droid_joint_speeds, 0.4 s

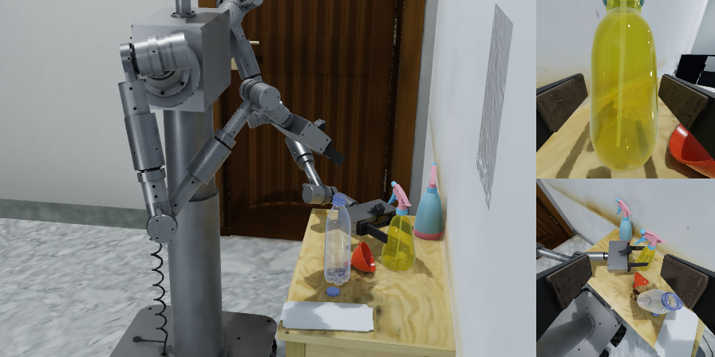R joints 105 -96 -96 -132 27 87 0, 427 -124 315, 57 49 -66, 65 -76 1, 78. L joints 57 117 -46 -40 -36 -31 15, 610 -82 88, 67 -74 -1, -74 -67 -1, 78. Torso joints 255. Base. Camera 584 -1804 931, -17 91 -38, 98 18 0

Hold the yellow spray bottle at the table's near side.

[0.00, -0.04, -0.08, 0.02, -0.09, -0.09, 0.04, 0.00, -0.10, 0.05, 0.01, 0.15, -0.02, -0.05, -0.04, 0.10, 0.000, 0.000, 0.000, 0.000]
